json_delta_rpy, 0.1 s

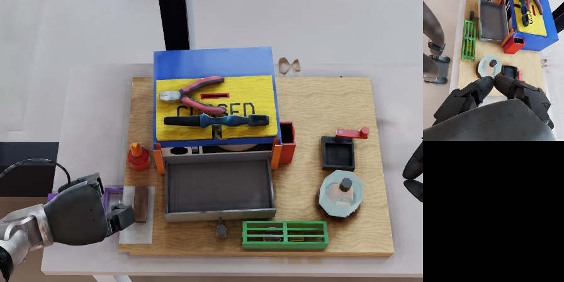R 304 -245 189, 23 63 -74, 95 2 31, 0, tips -10 74 122, -9 82 120, -47 34 57. L 296 192 53, 39 -15 -91, -4 -99 15, 18, tips 24 64 119, 27 89 124, 51 33 44. Camera 3 2 892, 45 3 -89, 4 -100 -1

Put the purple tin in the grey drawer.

{"left": {"position": {"x": 0.5, "y": 1.8, "z": -2.0}, "grip": 0.16}}
